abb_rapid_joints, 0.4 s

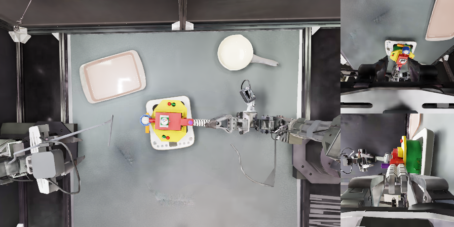R joints -28 29 62 -25 -90 91, 96 -80 98, 5 100 -1, -1 -1 -100, 38. L joints 9 -52 48 1 59 -3, 43 256 251, 8 -56 -83, 99 16 -2, 36. Camera 149 -1 773, -3 6 -100, 0 -100 -6
T_ROB_R: MoveAbsJ [-27.9,28.8,62.3,-24.9,-90.4,90.9], vmax, fine, tool0;
T_ROB_R: g_MoveTo 38.4;
T_ROB_L: MoveAbsJ [9.3,-52.3,48.2,1.1,58.7,-2.8], vmax, fine, tool0;
T_ROB_L: g_MoveTo 36.1;

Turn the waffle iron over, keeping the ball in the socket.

T_ROB_R: g_MoveTo 0.0;
T_ROB_L: MoveAbsJ [9.9,-49.7,49.1,0.9,58.4,-2.1], vmax, fine, tool0;
T_ROB_L: g_MoveTo 36.3;
